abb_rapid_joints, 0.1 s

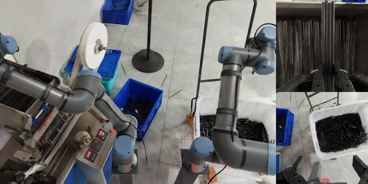R joints -102 -65 -87 -102 88 7, 301 -429 1202, 26 -9 -96, -34 -94 0, 88. L joints -7 -115 -30 -126 82 103, 238 795 1201, 13 -4 -99, -35 -94 0, 21. Camera -537 137 2062, 63 0 -78, 0 -100 0
T_ROB_R: MoveAbsJ [-101.8,-65.3,-87.1,-101.7,88.1,7.0], vmax, fine, tool0;
T_ROB_R: g_MoveTo 87.6;
T_ROB_L: MoveAbsJ [-7.0,-115.4,-30.4,-125.8,82.2,102.9], vmax, fine, tool0;
T_ROB_L: g_MoveTo 21.3;

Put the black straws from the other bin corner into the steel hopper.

T_ROB_L: MoveAbsJ [-7.3,-112.3,-40.7,-118.5,82.2,102.7], vmax, fine, tool0;
T_ROB_L: g_MoveTo 0.3;
